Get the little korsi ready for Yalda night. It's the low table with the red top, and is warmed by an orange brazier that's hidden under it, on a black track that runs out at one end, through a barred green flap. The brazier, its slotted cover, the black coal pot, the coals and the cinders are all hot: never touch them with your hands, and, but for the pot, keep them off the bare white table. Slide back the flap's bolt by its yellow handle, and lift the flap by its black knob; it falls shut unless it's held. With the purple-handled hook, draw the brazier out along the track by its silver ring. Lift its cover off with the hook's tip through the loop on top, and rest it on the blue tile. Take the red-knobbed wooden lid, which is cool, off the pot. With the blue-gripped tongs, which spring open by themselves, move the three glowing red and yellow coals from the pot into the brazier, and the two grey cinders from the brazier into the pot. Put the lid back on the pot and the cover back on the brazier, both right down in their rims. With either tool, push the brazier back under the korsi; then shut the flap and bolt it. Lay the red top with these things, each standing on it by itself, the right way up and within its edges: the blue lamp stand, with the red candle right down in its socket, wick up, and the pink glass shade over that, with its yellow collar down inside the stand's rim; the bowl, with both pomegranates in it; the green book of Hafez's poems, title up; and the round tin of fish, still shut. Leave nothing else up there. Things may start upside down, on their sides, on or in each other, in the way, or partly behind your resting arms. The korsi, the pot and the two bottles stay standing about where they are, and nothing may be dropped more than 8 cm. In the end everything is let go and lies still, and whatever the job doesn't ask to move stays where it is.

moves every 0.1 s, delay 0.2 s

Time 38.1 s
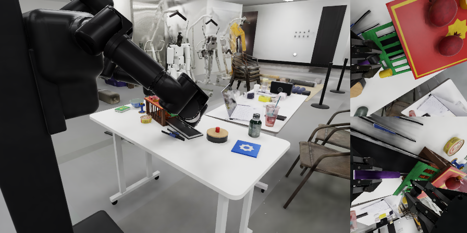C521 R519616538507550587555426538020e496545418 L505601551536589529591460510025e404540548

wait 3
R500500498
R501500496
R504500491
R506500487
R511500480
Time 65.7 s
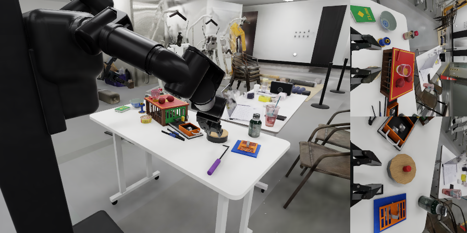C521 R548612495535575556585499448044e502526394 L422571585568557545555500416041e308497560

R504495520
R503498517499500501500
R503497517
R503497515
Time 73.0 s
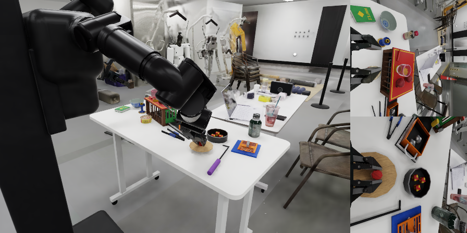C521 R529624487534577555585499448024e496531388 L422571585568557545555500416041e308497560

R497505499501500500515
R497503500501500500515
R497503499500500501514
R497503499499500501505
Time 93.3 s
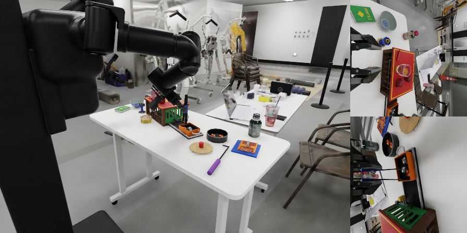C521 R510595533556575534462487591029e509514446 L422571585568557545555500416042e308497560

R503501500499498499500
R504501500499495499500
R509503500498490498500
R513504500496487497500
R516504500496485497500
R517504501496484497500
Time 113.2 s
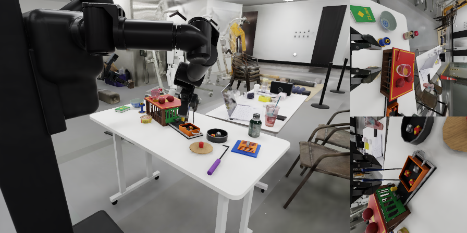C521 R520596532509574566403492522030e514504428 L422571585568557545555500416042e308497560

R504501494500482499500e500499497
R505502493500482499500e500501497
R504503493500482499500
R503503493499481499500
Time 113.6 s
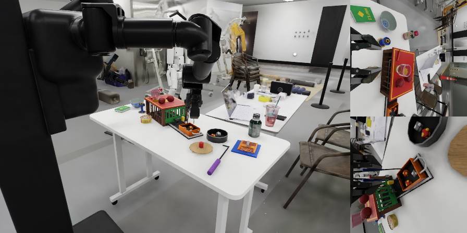C521 R520596530491574567400494493030e514502427 L422571585568557545555500416042e308497560

R502502494499481499500
R502501496500481498500
R502502495500481498500
R502503494499481499500
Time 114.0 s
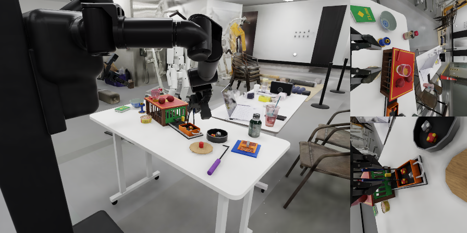C521 R521597528476575562405496469030e514502429 L422571585568557545555500416042e308497560

R502503494499481499500
R502504494500481499500
R502509494500484499500
R501514495499488499500
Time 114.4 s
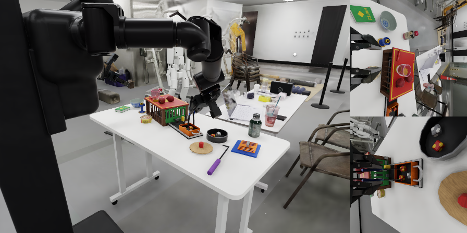C521 R521596526461575554418498443030e514504433 L422571585568557545555500416042e308497560

R499520497499493500500
R499523498499497500500
R498522498
R498518499
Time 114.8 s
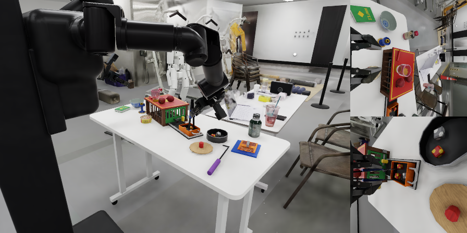C521 R522604525456576549425498434030e512509437 L422571585568557545555500416042e308497560

R498512499
R498508499
R498504500500499500486
R498502500500499500486
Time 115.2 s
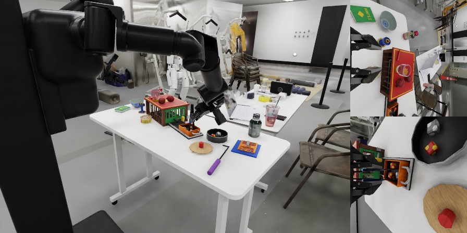C521 R522608524456576548425498434030e511512439 L422571585568557545555500416042e308497560

R499501500499500501489
R499502500499500501492
R498502500500500500492
R498502499500500500492
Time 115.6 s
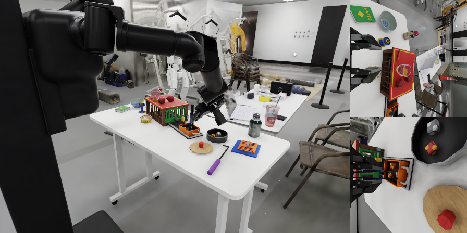C521 R522608525456576548425498434024e511513439 L422571585568557545555500416042e308497560

R499498499
R500494498
R500486499
R501478500
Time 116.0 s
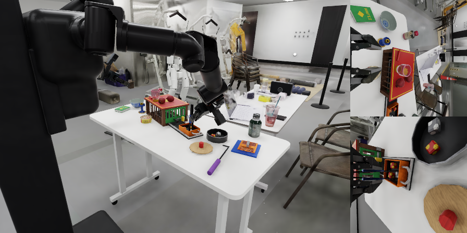C521 R521607524455576548425498434024e511512439 L422571585568557545555500416042e308497560

R502474502
R503474502
R502481501
R502486501e502496492
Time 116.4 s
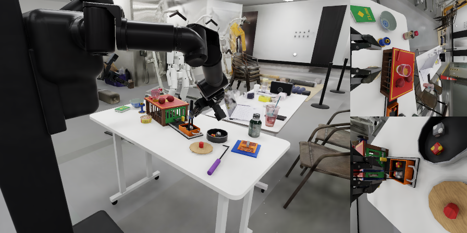C521 R521599524455576548425497434024e513507436 L422571585568557545555500416042e308497560

R501493500
R500496502
hold
hold
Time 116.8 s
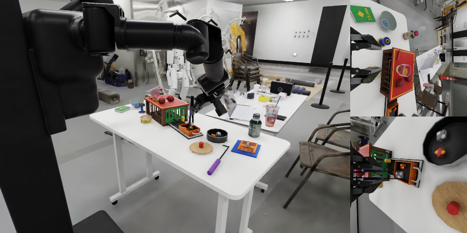C521 R521596524456576548425498434024e513505434 L422571585568557545555500416042e308497560

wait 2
R507499497500501499490
R512500494501503499490
R523500488502506498490
R531500484502509497490
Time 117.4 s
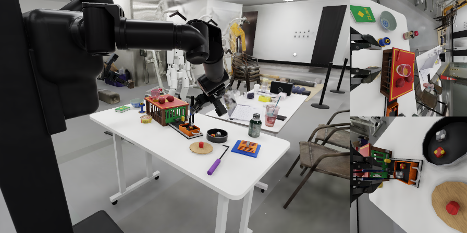C521 R523596523457576549424498435024e513505432 L422571585568557545555500416042e308497560

R525500487501507498490
R524500487501506498490
R528499486502507497490
R534500483502509497490
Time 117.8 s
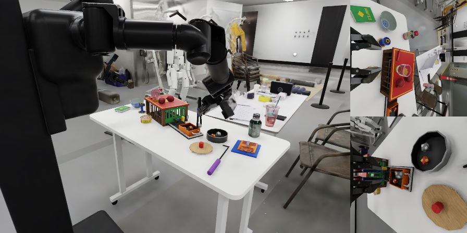C521 R535595517465576555417503444024e514505427 L422571585568557545555500416042e308497560

R533502482502509497490
R534503482502510497490
R531503483502509497490
R529507485502508497490
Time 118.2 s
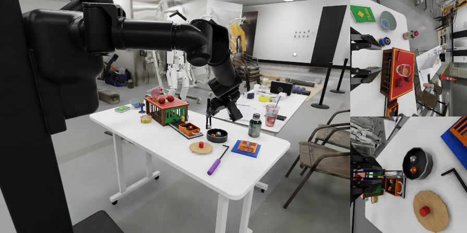C521 R548596510476576561411508455024e514506423 L422571585568557545555500416042e308497560

R527513486502507497490
R519520490501505498490
R510523495501503500490
R501521500
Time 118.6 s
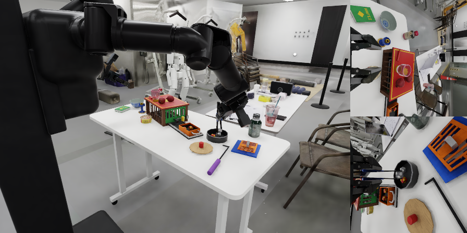C521 R557600505484575564408512462024e513510422 L422571585568557545555500416042e308497560

R499520499
R499514501
R499510501
R499506501
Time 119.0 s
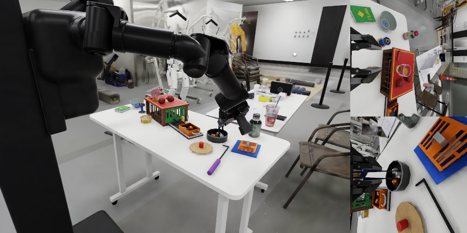C521 R558608505484575565408512463024e512516425 L422571585568557545555500416042e308497560

R499504501
R499501502
hold
R499501501500500500514
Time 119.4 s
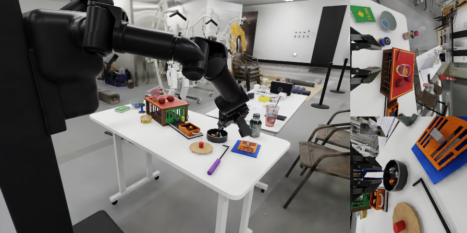C521 R558609505484575565408512464024e511517426 L422571585568557545555500416042e308497560

hold
hold
R499500500499500500492
R499500500500500500490
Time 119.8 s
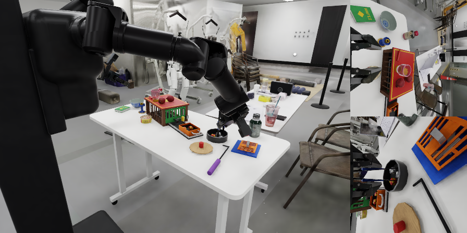C521 R558609505484575565408512463036e511517426 L422571585568557545555500416042e308497560

R500499501500500499493
hold
hold
hold
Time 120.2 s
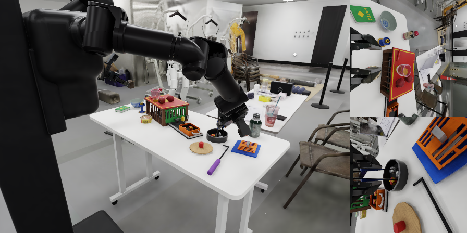C521 R557610505484575564408512463030e512517426 L422571585568557545555500416042e308497560

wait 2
R501496500
R501493500
R501485500
R500480500
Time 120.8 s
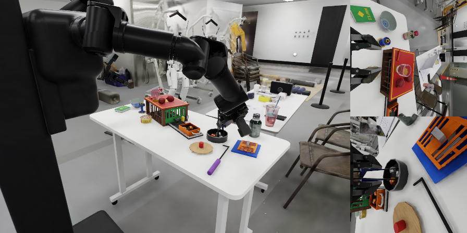C521 R557608505484575564408512463030e512514424 L422571585568557545555500416042e308497560

R501475501
R501475501
R501481501e501492490
R500487501e500497492
